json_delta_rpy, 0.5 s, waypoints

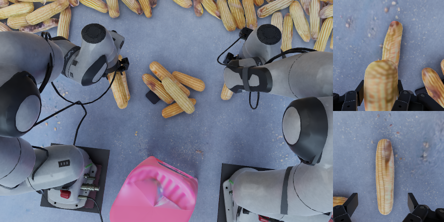R 442 -260 133, -1 0 -100, -25 -97 0, 84. L 371 225 130, -6 -1 -100, 41 -91 -2, 53. Camera 71 -16 1304, 15 2 -99, 11 -99 0

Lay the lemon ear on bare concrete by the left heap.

{"right": {"position": {"x": 0.1, "y": -0.1, "z": 0.1}}, "left": {"position": {"x": -9.2, "y": 77.5, "z": -20.1}, "rotation": {"roll": 0.1, "pitch": -3.0, "yaw": -0.2}, "grip": 0.16}}
